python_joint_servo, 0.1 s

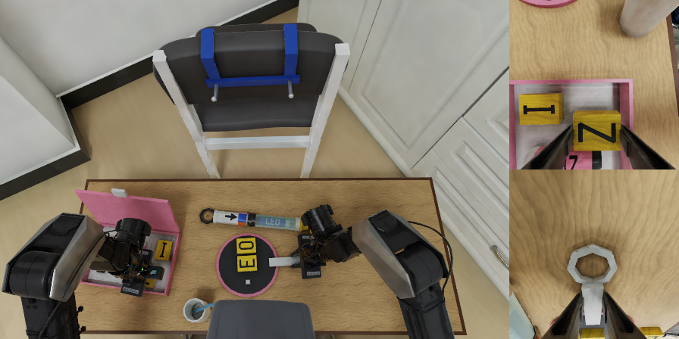R joints 27 133 -67 -3 16 112, 320 -85 313, -3 45 -89, -100 -7 0, 22. L joints -7 120 -43 -2 2 91, 271 304 335, -3 0 -100, -99 11 3, 52. Camera 160 -1 1276, 41 3 -91, 2 -100 -2
right.servo_j([0.466, 2.322, -1.168, -0.056, 0.277, 1.951])
right.gripper.move(0.022)
left.servo_j([-0.123, 2.086, -0.755, -0.043, 0.031, 1.587])
left.gripper.move(0.052)

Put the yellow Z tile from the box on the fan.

right.servo_j([0.462, 2.335, -1.167, -0.066, 0.268, 1.953])
right.gripper.move(0.009)
left.servo_j([-0.132, 2.034, -0.770, -0.006, 0.038, 1.579])
left.gripper.move(0.036)
